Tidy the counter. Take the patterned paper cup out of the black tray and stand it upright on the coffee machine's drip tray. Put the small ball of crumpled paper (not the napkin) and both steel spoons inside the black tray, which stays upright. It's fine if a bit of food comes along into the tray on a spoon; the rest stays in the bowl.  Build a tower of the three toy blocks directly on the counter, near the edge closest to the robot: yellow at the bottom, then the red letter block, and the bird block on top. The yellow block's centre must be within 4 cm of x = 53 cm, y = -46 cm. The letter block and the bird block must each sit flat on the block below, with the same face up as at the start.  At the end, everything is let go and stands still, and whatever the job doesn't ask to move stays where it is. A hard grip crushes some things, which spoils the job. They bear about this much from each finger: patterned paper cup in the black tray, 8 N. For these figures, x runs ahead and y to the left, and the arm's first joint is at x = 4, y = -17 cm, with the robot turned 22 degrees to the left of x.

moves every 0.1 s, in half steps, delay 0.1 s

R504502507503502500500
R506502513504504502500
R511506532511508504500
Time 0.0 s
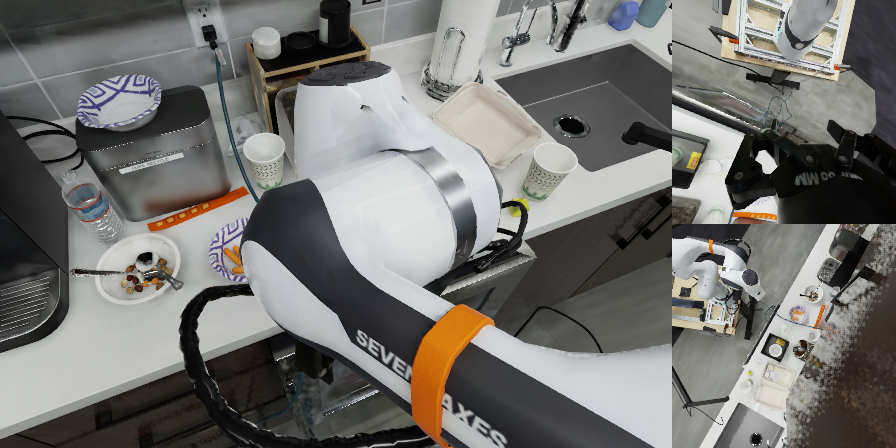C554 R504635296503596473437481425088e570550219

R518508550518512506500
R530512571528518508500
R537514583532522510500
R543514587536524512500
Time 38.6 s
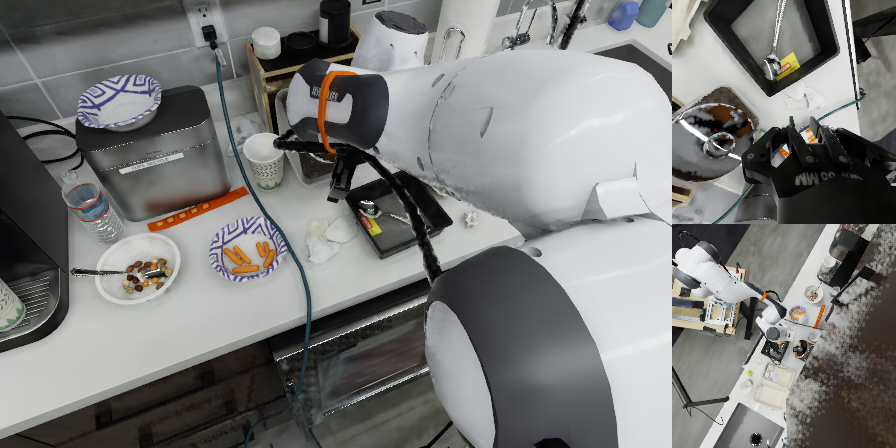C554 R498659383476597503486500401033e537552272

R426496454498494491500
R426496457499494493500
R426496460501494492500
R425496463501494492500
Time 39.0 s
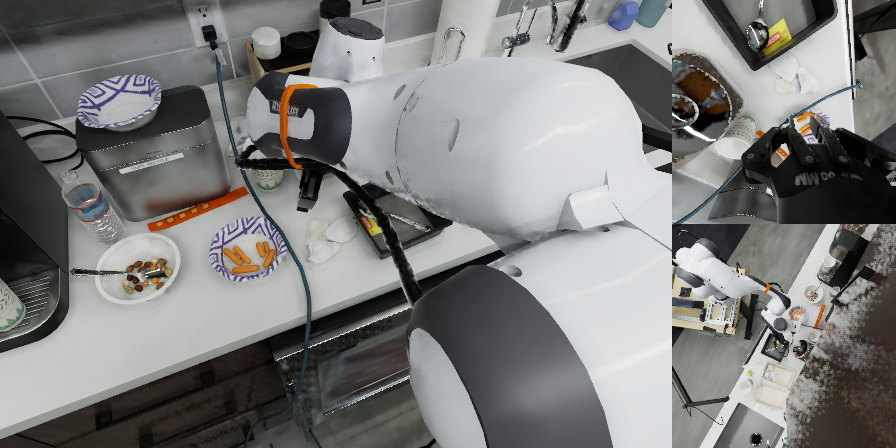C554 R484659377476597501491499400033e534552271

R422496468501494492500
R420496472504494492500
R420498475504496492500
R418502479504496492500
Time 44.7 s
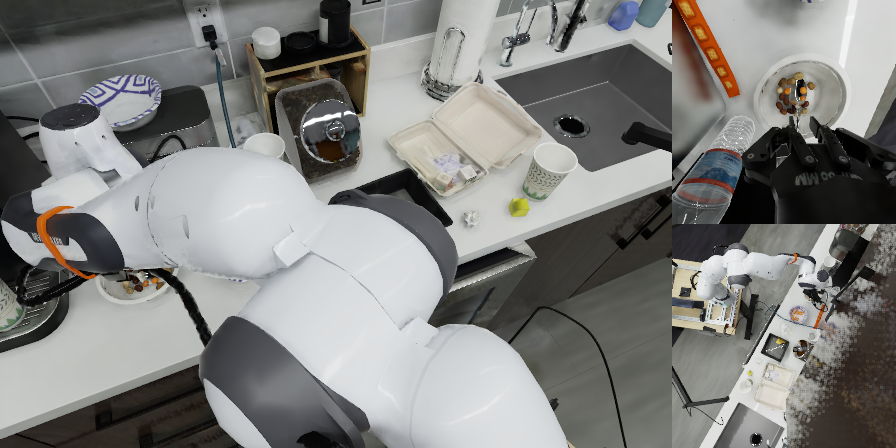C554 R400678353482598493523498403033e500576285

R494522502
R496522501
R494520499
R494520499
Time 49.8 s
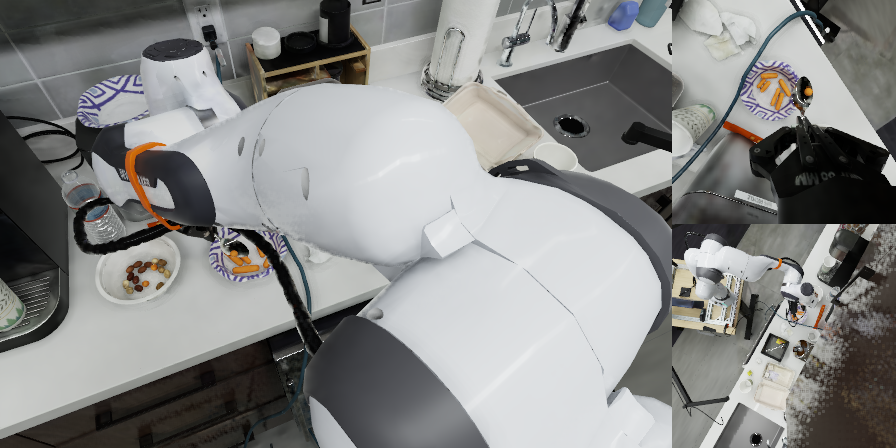C554 R447660360491599495456491411007e521556273

R580500515486544499494
R578498516486544499494
R579498518486544499494
R578498519486544499494
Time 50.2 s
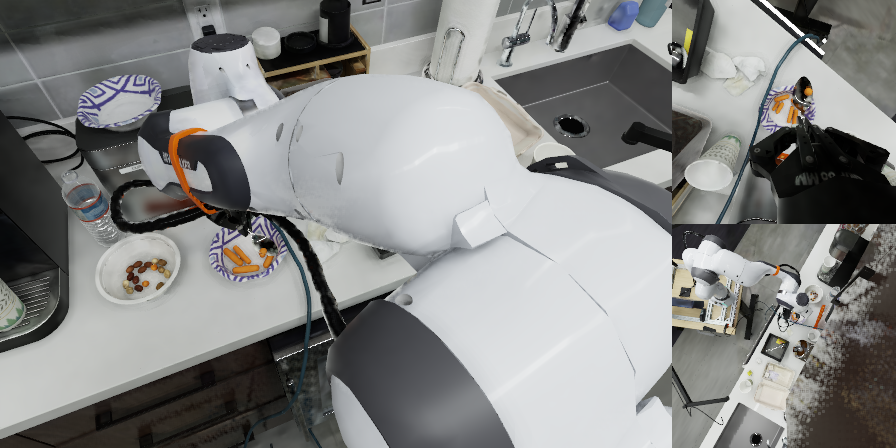C554 R461661364493599492437490423007e525555273

R576498520489546499494
R573498520489546499494
R573498520489546499494
R573498520487544500494
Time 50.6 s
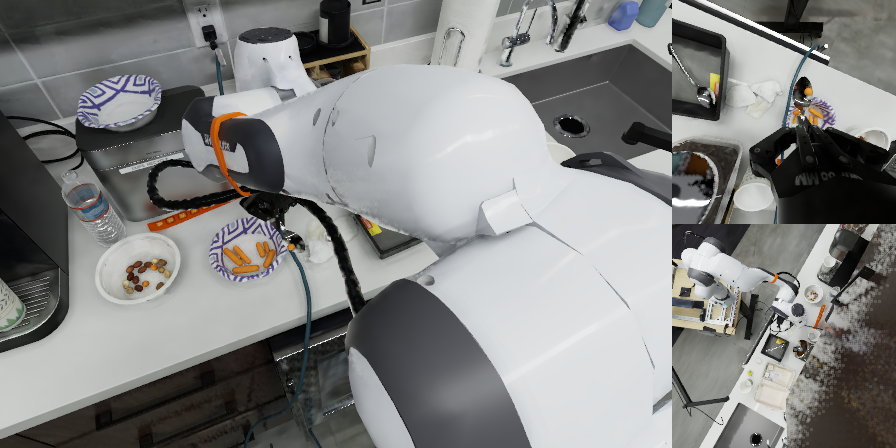C554 R476663368495599490421490439007e527554274

R575498521487544500494
R573498523487544500494
R573500526489544499494
R570502528489546499494
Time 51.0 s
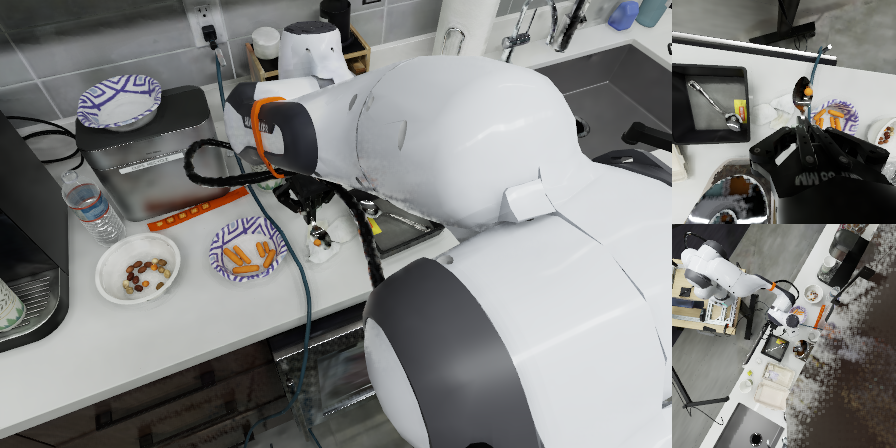C554 R490664372496599486409491459007e530554275

R568504529489546499494
R568506532489546499494
R567510538489544499494
R566512542489544499494
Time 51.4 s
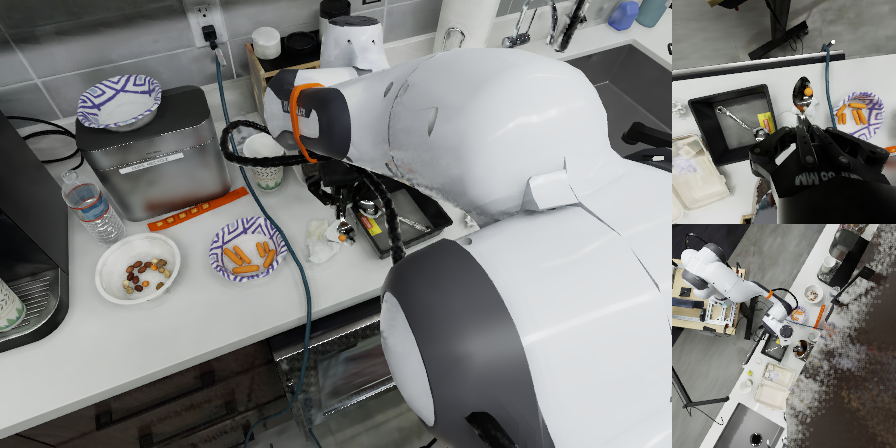C554 R504664374496599484402493480007e532555276

R565516548487544497494
R562520553487544497494
R560526557487544497494
R560530560489544499494
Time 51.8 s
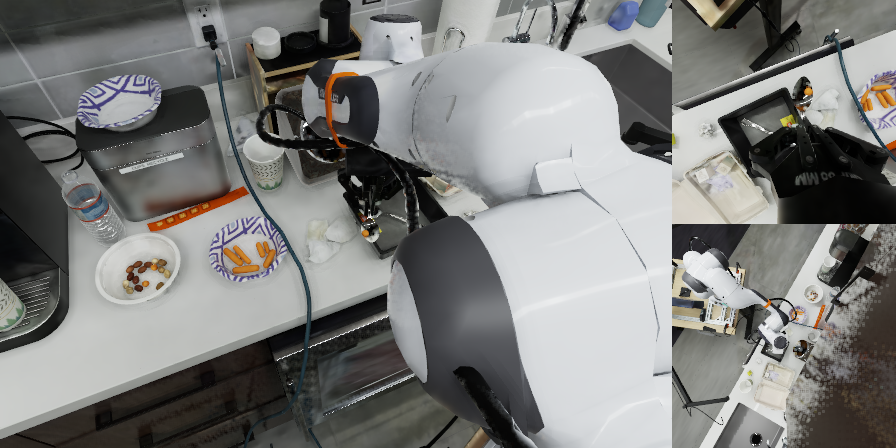C554 R518666378496598480400496503007e534556280

R555540561489542499494
R548544559490538498494
R537544555492534499494
R520546546493524501494
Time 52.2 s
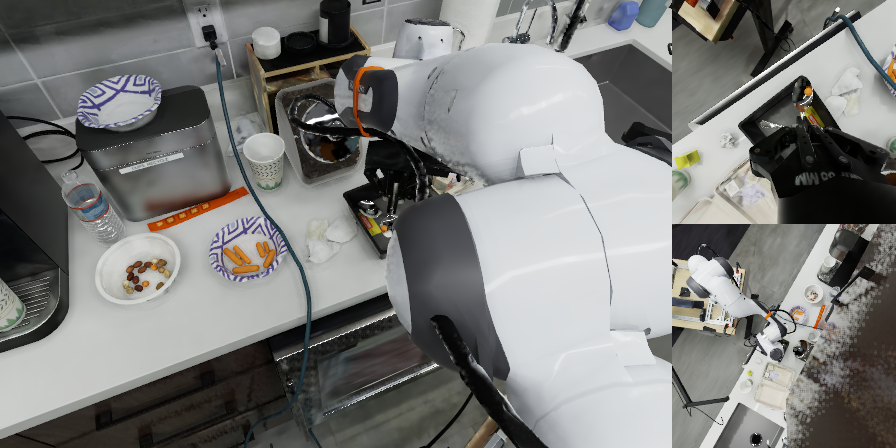C554 R530672383494597478403500524007e535561287

R503544539494516502494
R493540532497510503494
R486530530497506503494
R484526528
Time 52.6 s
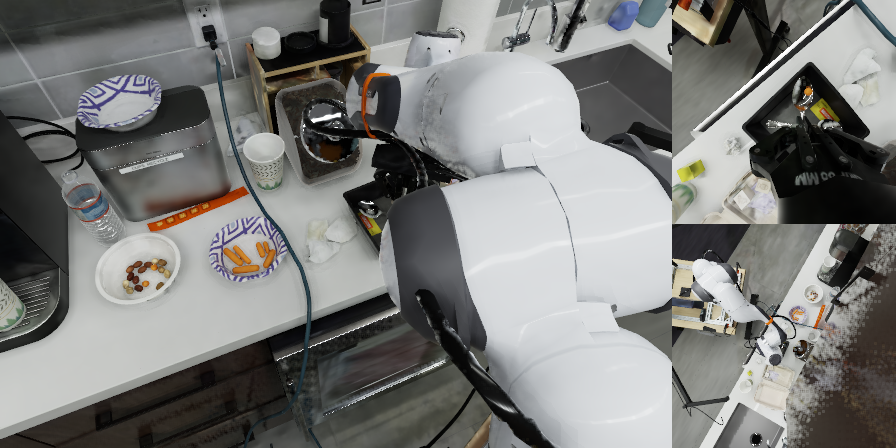C554 R534678385494597475405502532007e535564292

R483522530
R483522530
R483522530502502506494
R484520531504502505494
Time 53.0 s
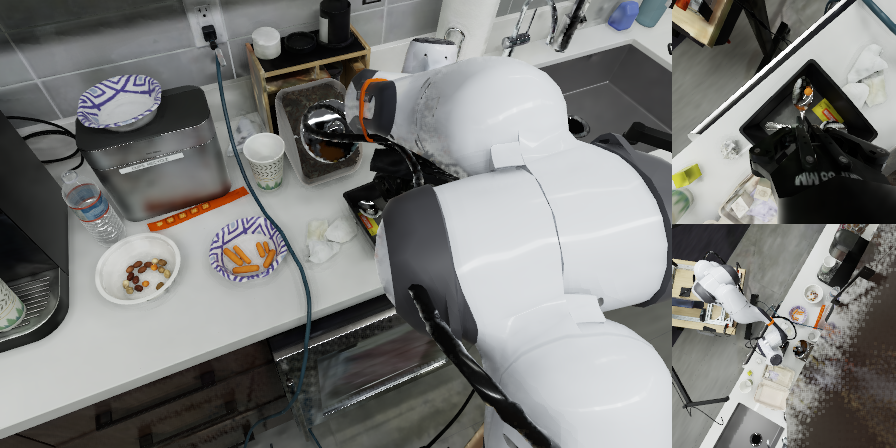C554 R534681385494596474405503532007e534566293

R484520531504502505494
R484520528504502505494
R484516528502502506494
R483512527502502506494
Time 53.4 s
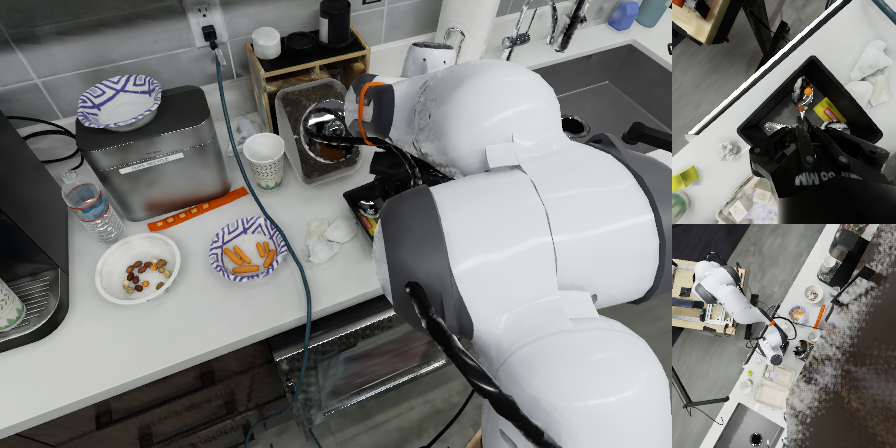C554 R534683385494596474405503532007e534567294

R484508528504502505494
R484506528504500505494
R484506528504500505494
R483506527504500505494
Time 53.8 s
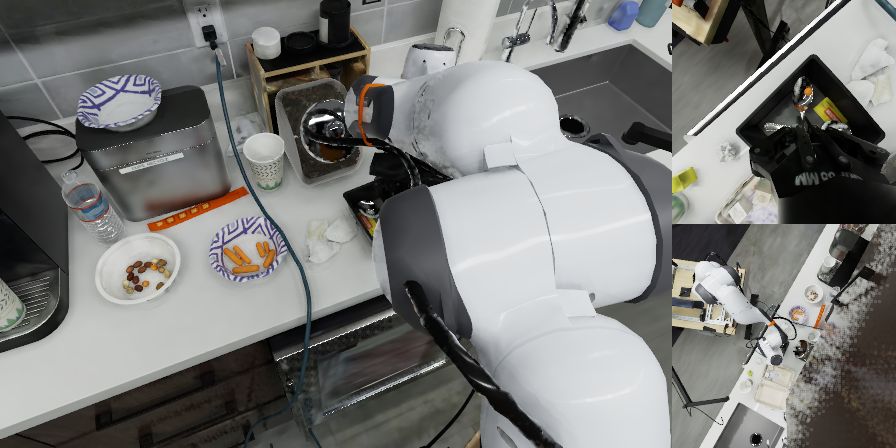C554 R534684385494596474406503533007e534567294

R486506524
R491506518
R496504511
R498502504
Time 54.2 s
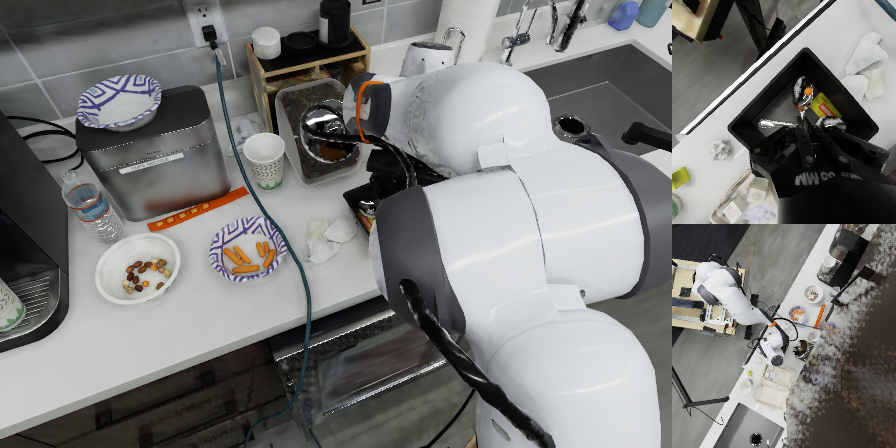C554 R532685388492597475406501534007e533569296

hold
R500498497
R502496496
R501496494
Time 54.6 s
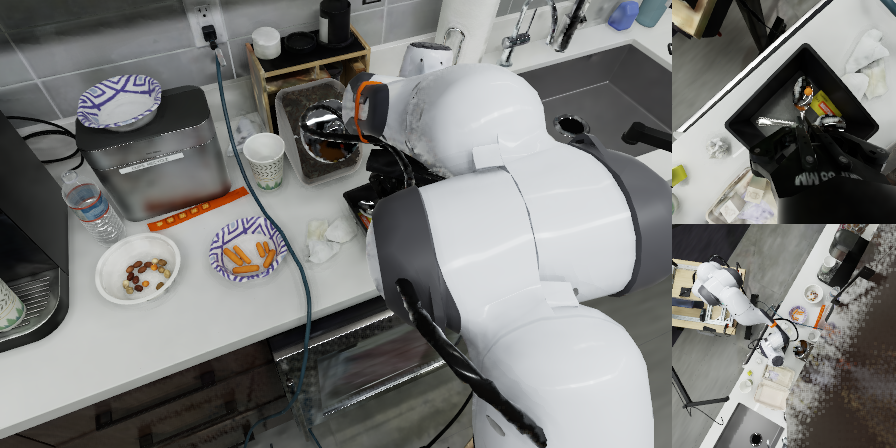C554 R532685389492597476406501533007e533569296

R501498494
R499498496
R499498496
R499498496
R499498496
R499498496
R499498496
R499498496
R499498496
R499498496
R499498496
R499498496498502501527
R499498496498502501527
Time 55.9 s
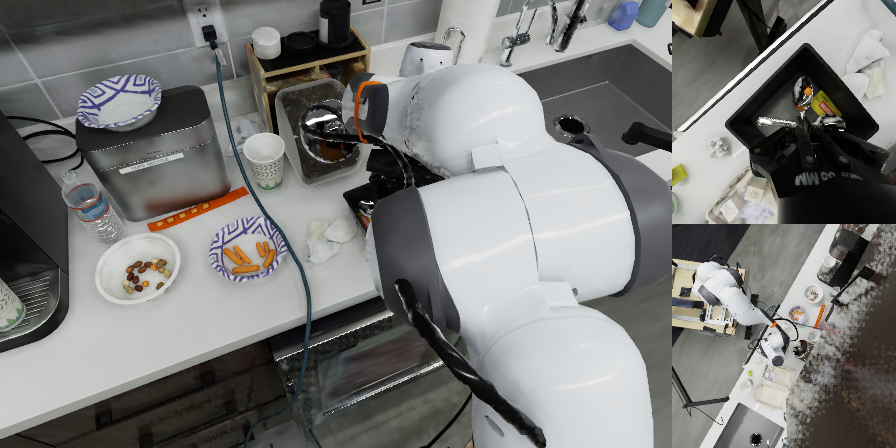C554 R532685389492597476405501533007e533569296

R499496496498500501526
R502496496500500500516
R502492499500500500507
R503488500
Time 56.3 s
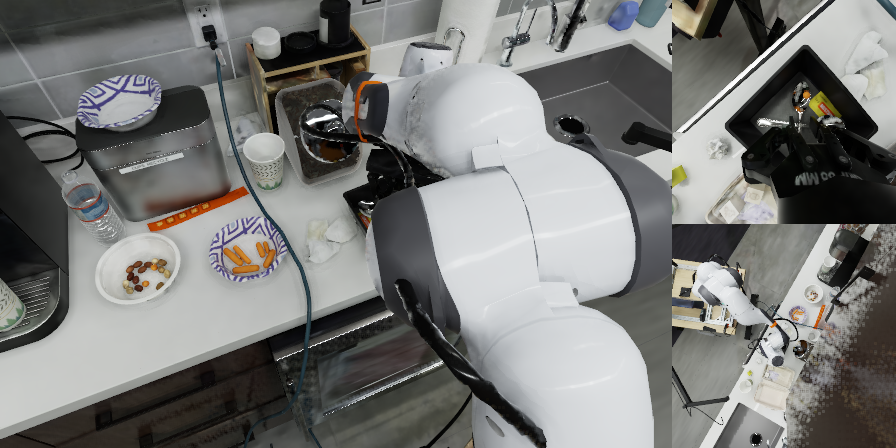C554 R531685389492597475406500533034e533569296

R503472500
R504456502502500499500
R523430502507500496500
R541408503511500494500
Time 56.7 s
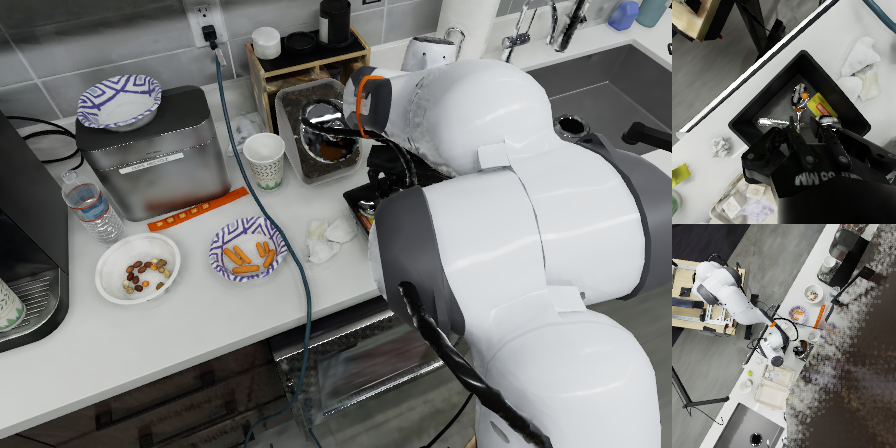C554 R531681389491597476406499533033e533568295

R568422498514500491500
R589444494515500490500
R593470491514498489500
R600492496515498490500
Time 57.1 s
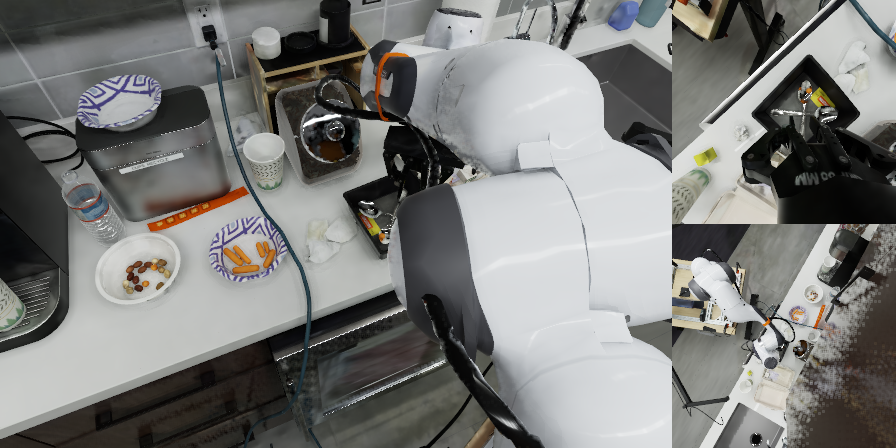C554 R539669389491598482406498535033e536562289

R602502501517496489500
R606504506517496489500
R606502506517496489500
R597500508517496489500
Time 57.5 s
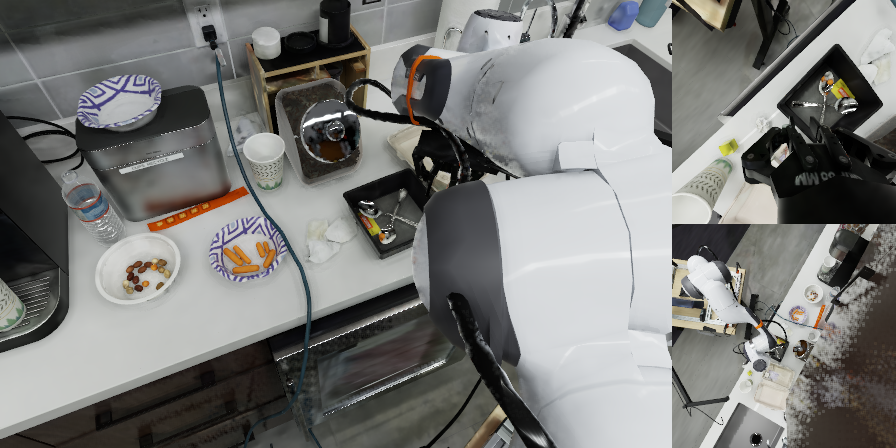C554 R553669389494599488407498536033e540559286

R584498508514494489500
R570498507512494490500
R553498508511494491500
R546498509510494490500
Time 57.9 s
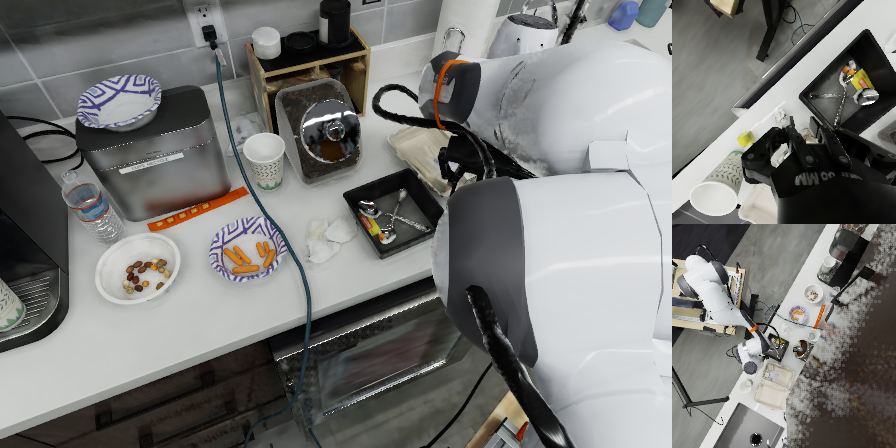C554 R565669389495600494407498536033e542558284

R540498508508496491500
R536498509508496491500
R536498509506496492500
R536496509506494492500
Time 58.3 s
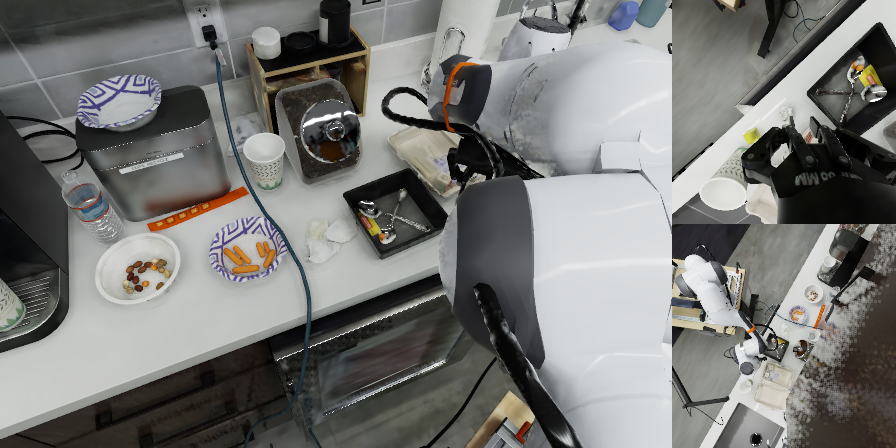C554 R569669389496600496407498536033e543558284

R530496509506494492500
R530496509506494492500
R530498509506496492500
R526498510506496492500
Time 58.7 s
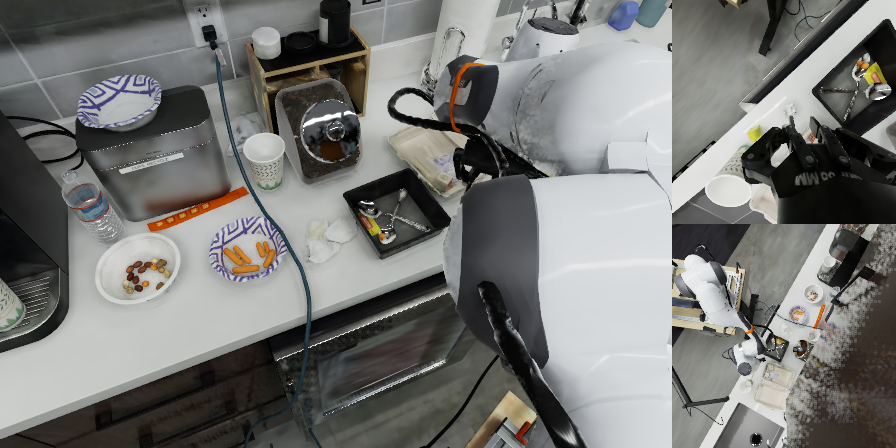C554 R571669389497600497407498536033e544557283

R522498508504496492500
R518498509504494492500
R515498509504494492500
R515498509504494492500
R515498509504496492500
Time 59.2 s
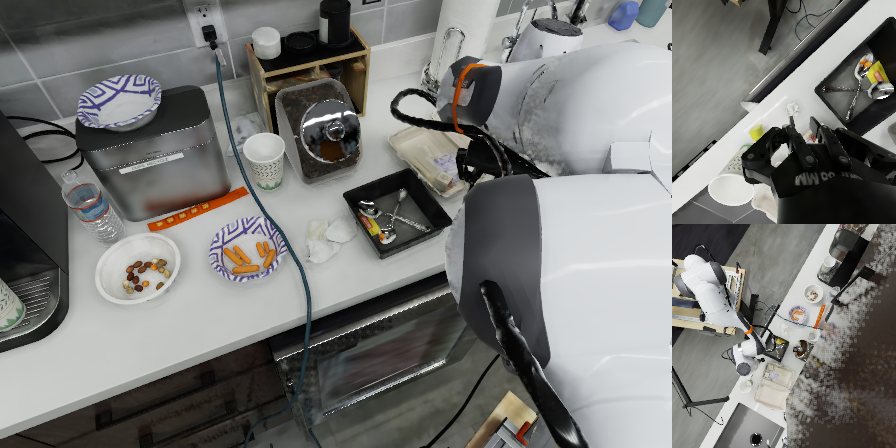C554 R573669389497600498407498535033e544557283

R511498507503496495500
R507498505
hold
hold
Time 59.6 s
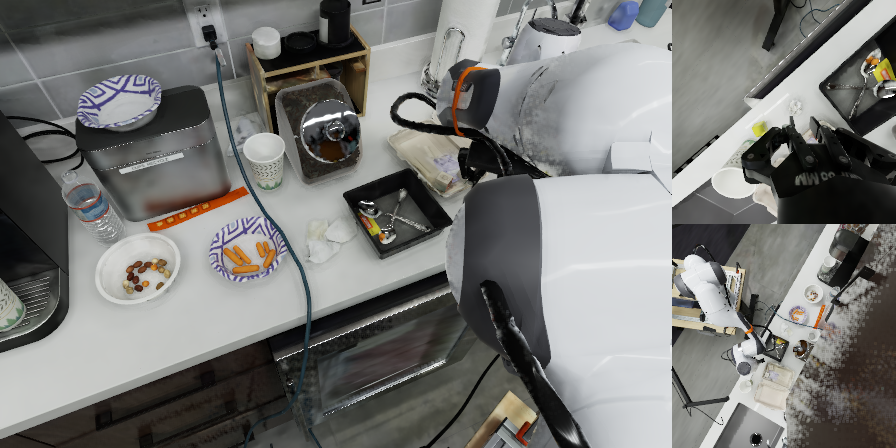C554 R574668390500600500406500534033e544557283

hold
hold
R499508498500500500535
R499516498500500500535
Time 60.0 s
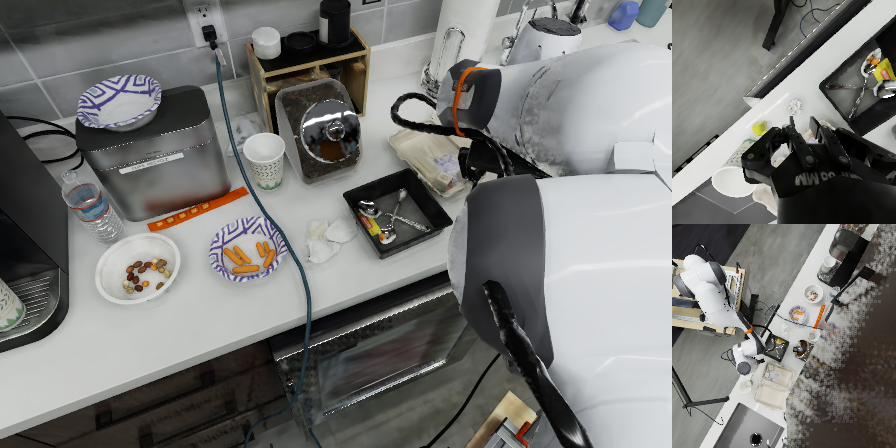C554 R574668390500600500406500534034e544557283

R497534497500500500533
R496548498500500500523
R497566500500500500514
R500574503498502501505
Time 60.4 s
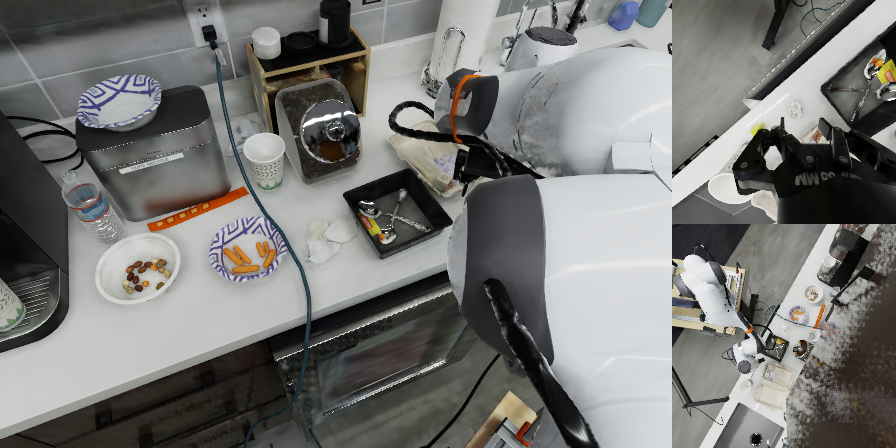C554 R574672389500600500406500533066e544557283

R501576507
R500570510
R499554514
R497544515
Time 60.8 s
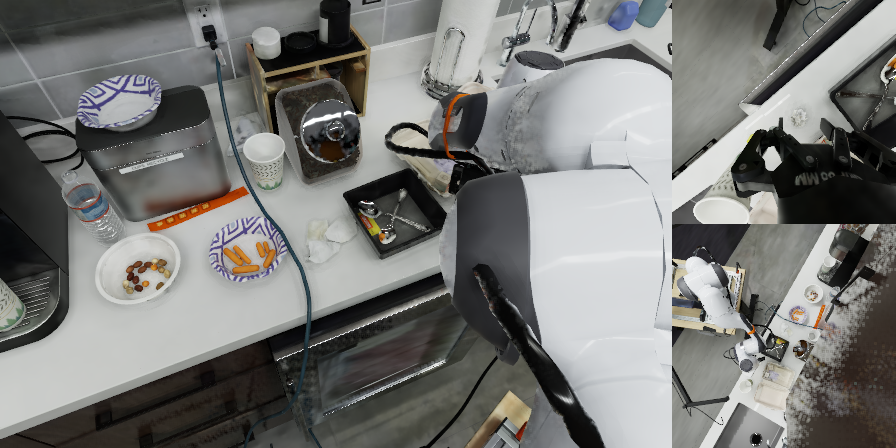C554 R574680388501600499406502533068e544559286

R497538515
R497534515
R497534513
R497532513
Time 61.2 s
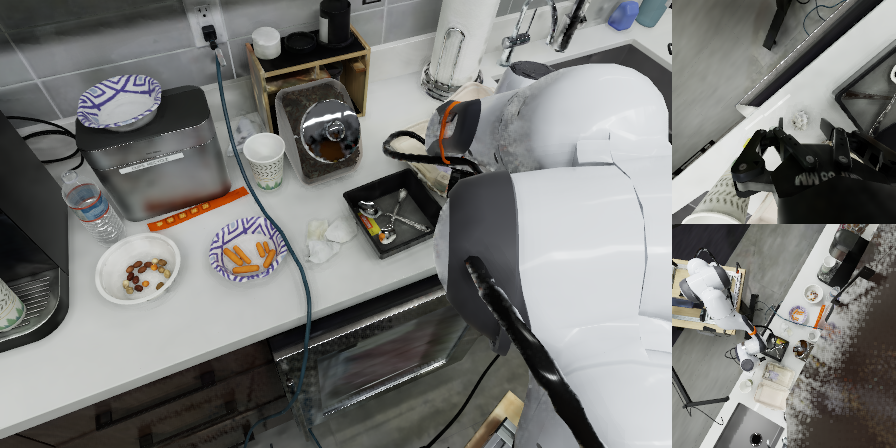C554 R574684388502600499405502533068e544561288

R497532513
R497534513
R499530514
R499526514
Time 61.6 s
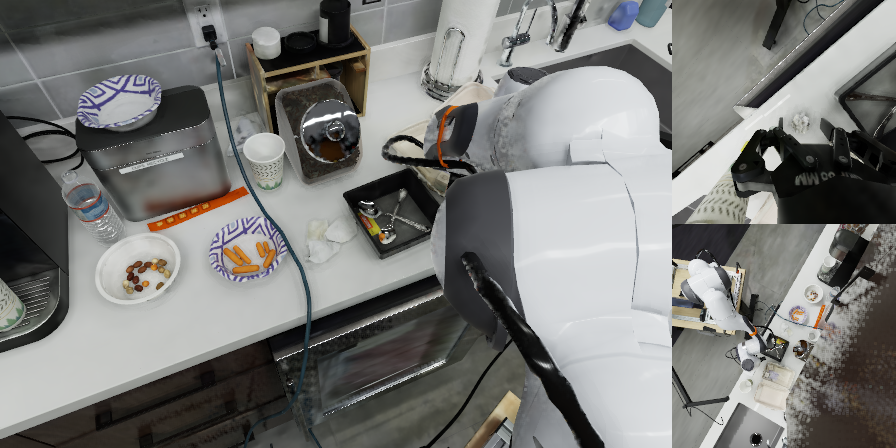C554 R574687388501600499405502533068e543562289

R499520514
R499516514
R499514514
R500512513
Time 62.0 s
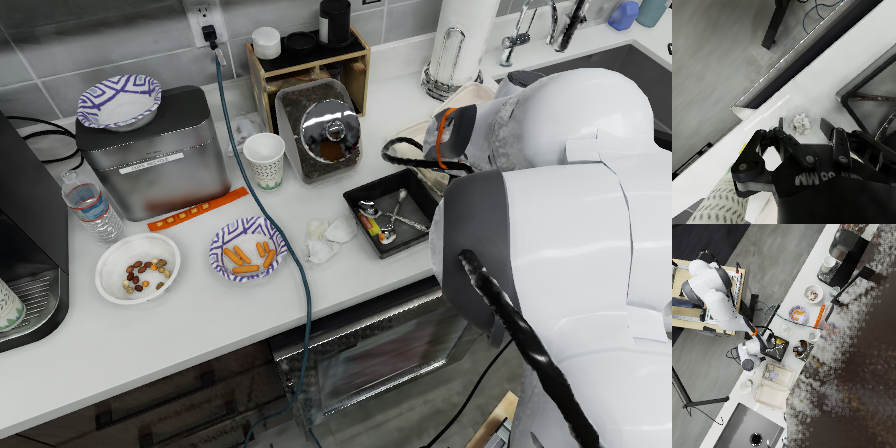C554 R574688388501600499406501533068e543562290

R502510512
R503504510
R502500506
R503498503
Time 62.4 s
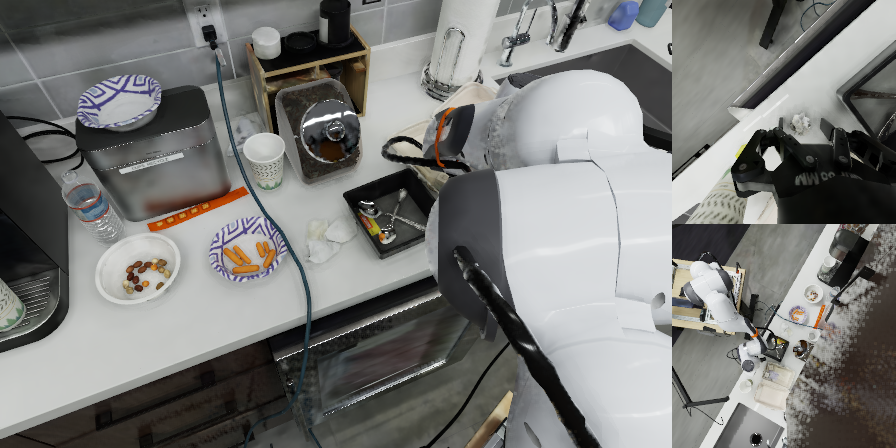C554 R574690389500600500406500534068e543564292

hold
R500496497
R499498496
R498498494
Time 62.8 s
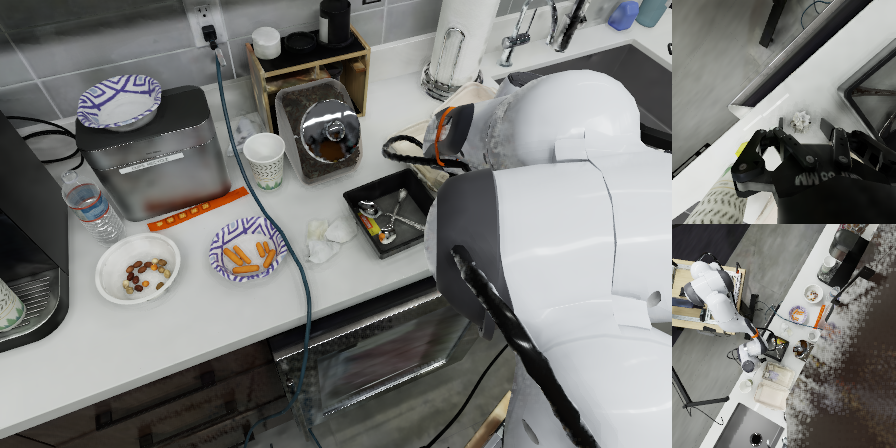C554 R574690390500600500406500534068e543564292

R498498494
R498498494
R498498494
R496498495
R496498495
R496498495
R497498497
R497498497
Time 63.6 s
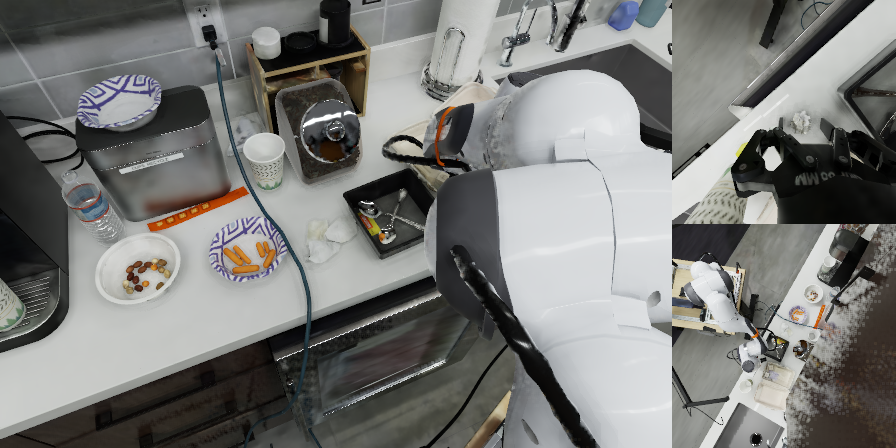C554 R574690390500600499406500534068e543564292

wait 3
R500498497500500500460
R500498497500500500460
R500498497500500500460
R499498498500500500460
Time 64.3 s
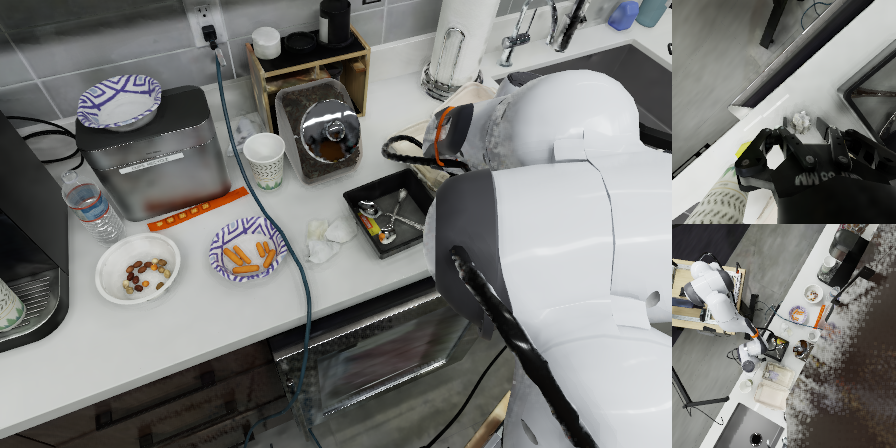C554 R574690390500600499406500534051e543564292

R499498498500500500460
R499498498500500500464
R499490498500500500474
R500484497500500500474
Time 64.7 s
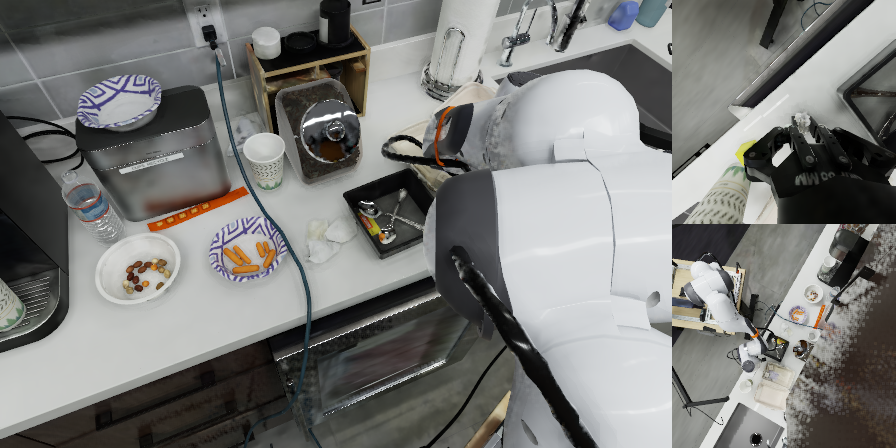C554 R574690390500600499406500534027e543564292

R496470498500500500474
R492456496
R472430492
R454408488
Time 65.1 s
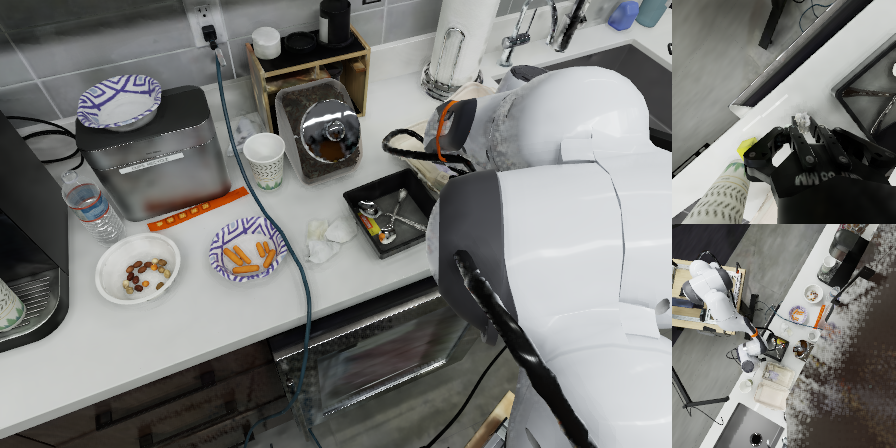C554 R572686390499600500406499534027e543562290

R436412485499498496490
R424424480501496494490
R427446477501496494490
R426470476501494494490
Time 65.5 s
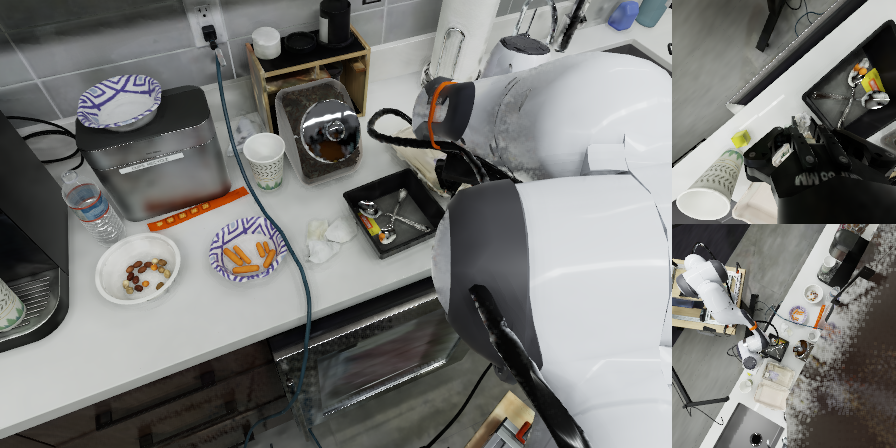C554 R562673389498600500405498530026e542557283

R424486477499490493490
R423494478499488493490
R417502481499488493490
R414508483501488494490
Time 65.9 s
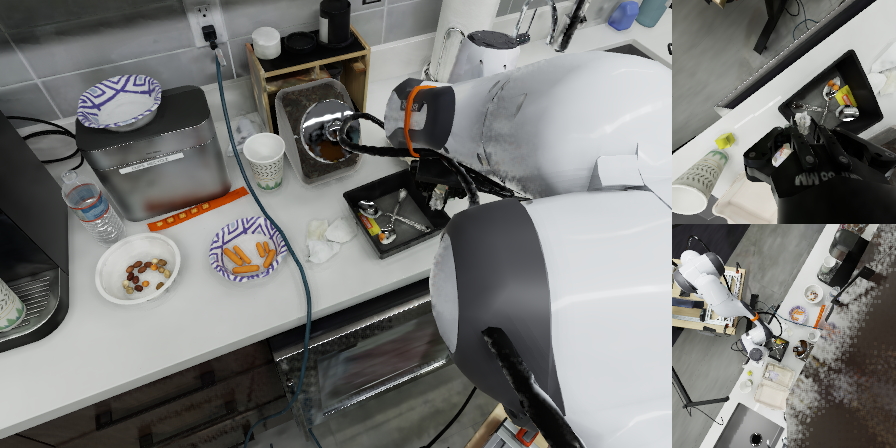C554 R549670385498600499403498524026e540554278

R430508488501490494490
R451524494503494495490
R470538499505496493490
R488534505505498493490
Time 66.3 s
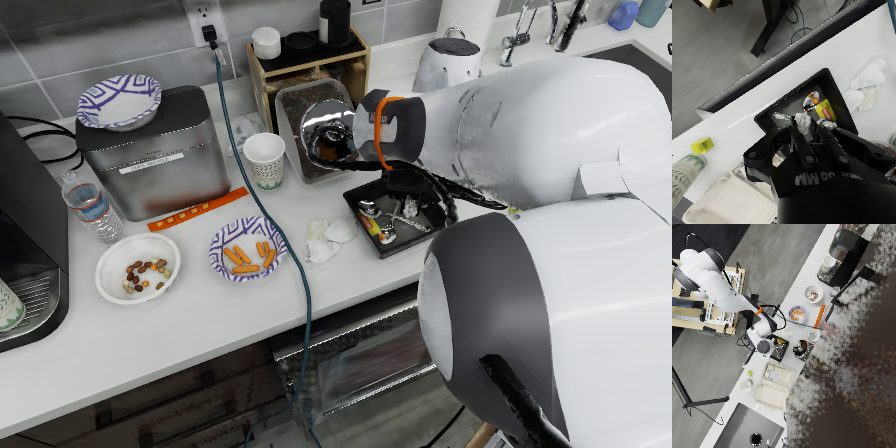C554 R537672382497600498401498517027e538554276

R498540510505500493490
R503542516505502493490
R505546519505502493490
R505548522505502493490
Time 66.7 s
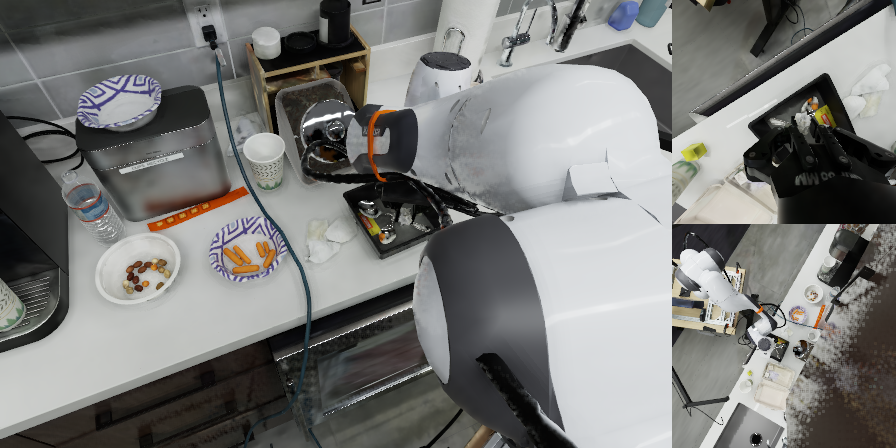C554 R535676380498600498401498516026e537554277

R505538522506502495490
R503534523505502496490
R502530522505502496490
R501530523505502496490
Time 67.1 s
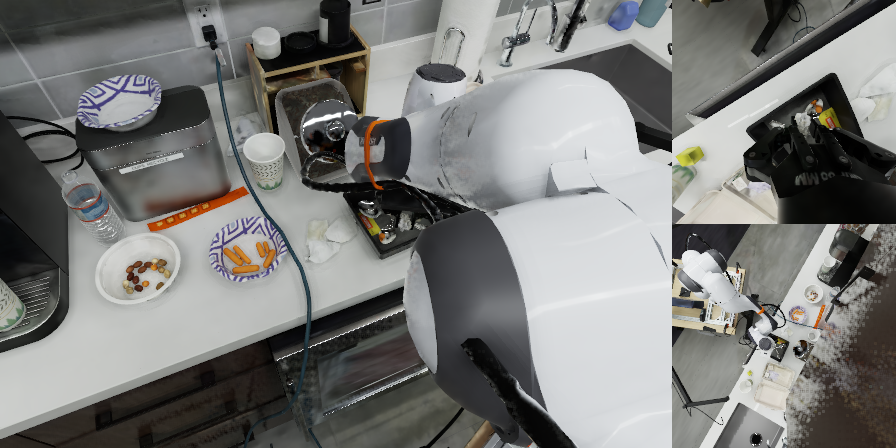C554 R536681380499600498401499516026e536555278

R501532523506502498490
R501534523506502498490
R501532523
R501526523
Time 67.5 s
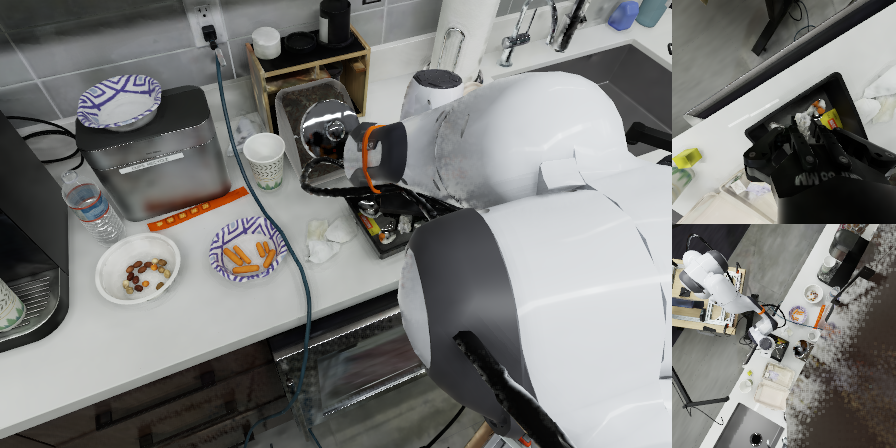C554 R536683380500600498401500516026e536556279

R499520521
R499516521
R499514521
R500512518
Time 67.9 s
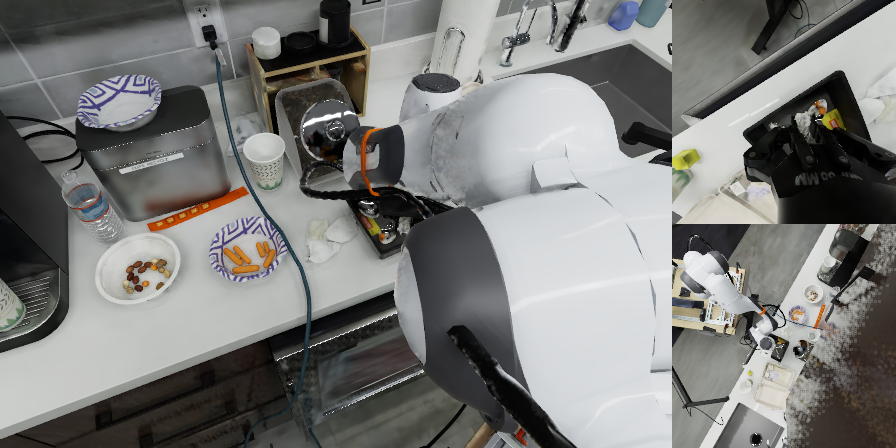C554 R536684381500600499401500516026e535556280

R501510514
R502506512
R499500508
R499496506
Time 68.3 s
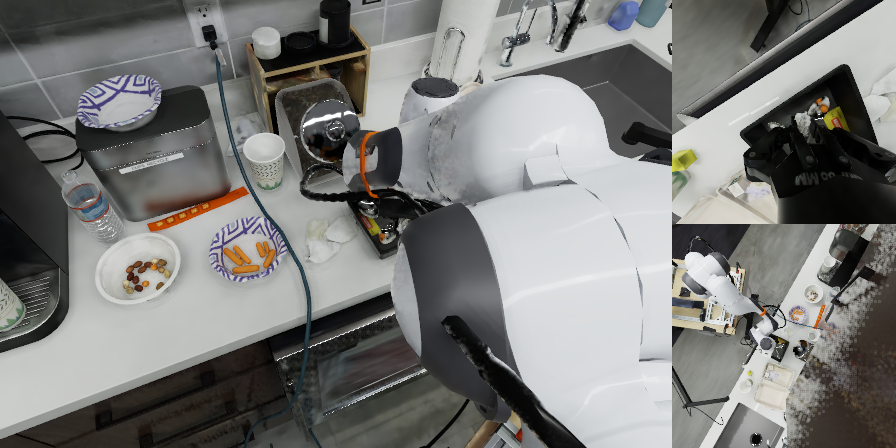C554 R536686382500600500401500516026e535557282

R498496504
hold
hold
R499500496
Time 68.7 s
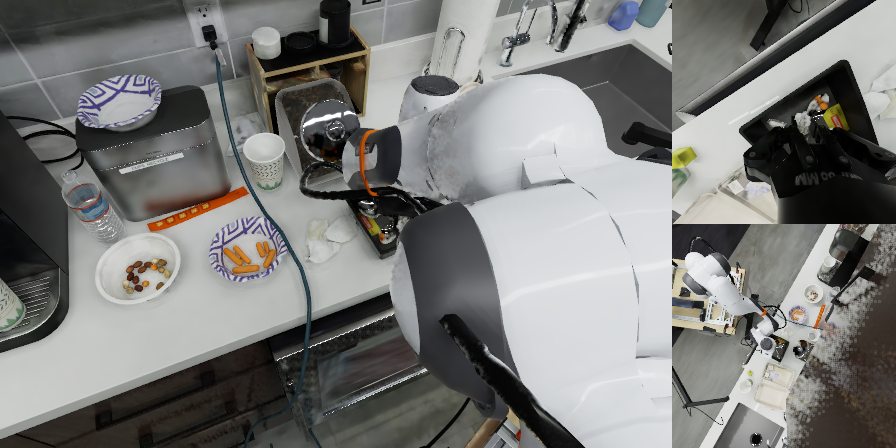C554 R536686383500600501401500516026e535557282

R499500496
R499500496
R501500494
R502500496
R502500496
R502500496
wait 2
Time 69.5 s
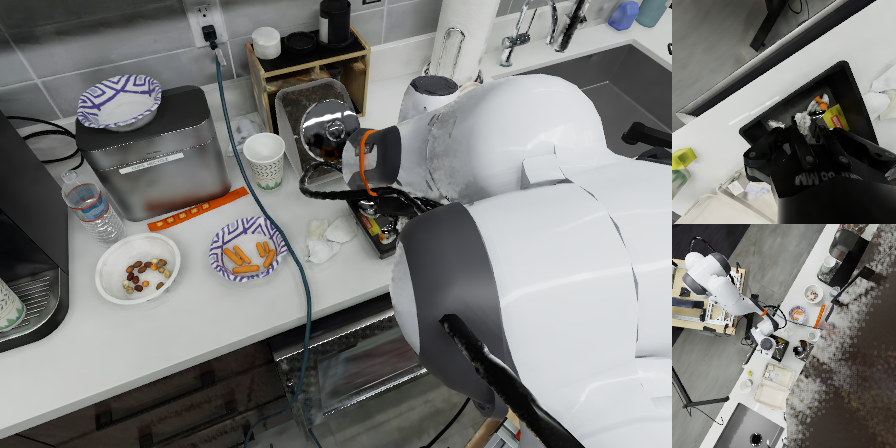C554 R536686383500600500401500517026e535557282

hold
hold
R502498499500500500519
R500498500500500500519
R500498500500500500519
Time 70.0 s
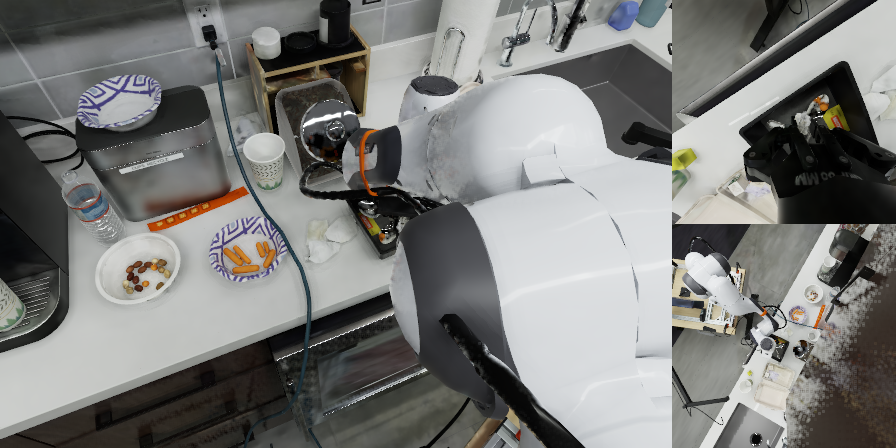C554 R536686383500600500401500517030e535557282

R500498500500500500512
R500492500
R500488500
R500468500
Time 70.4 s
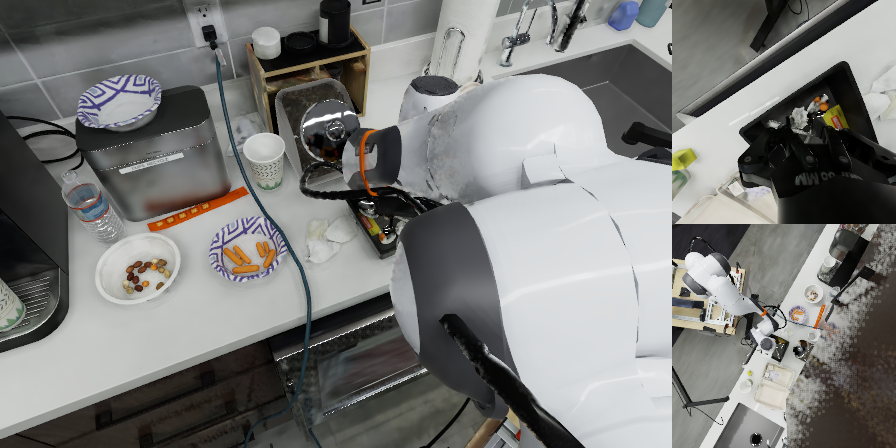C554 R536686383500600500401500517046e535557282

R500450500
R518418500507496499500
R536394499514494499500
R564406496517490496500
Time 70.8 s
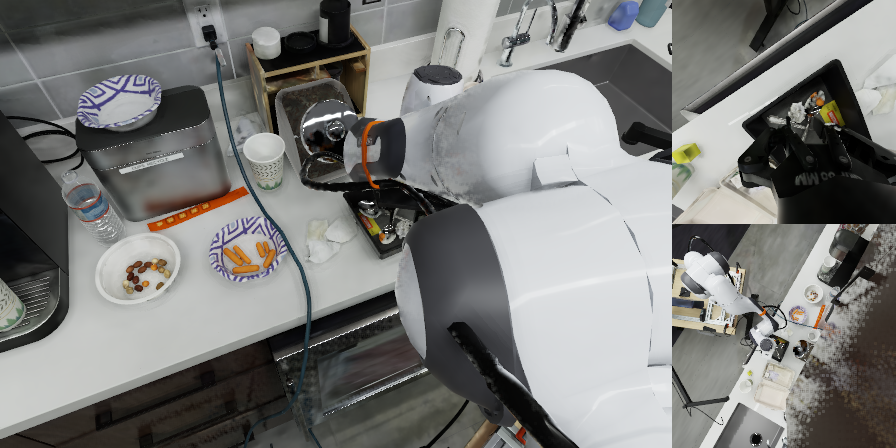C554 R536680385500600501401499517046e536556280

R583430491519488498500
R587458486516486497500
R595482489517486496500
R596494494519484495500
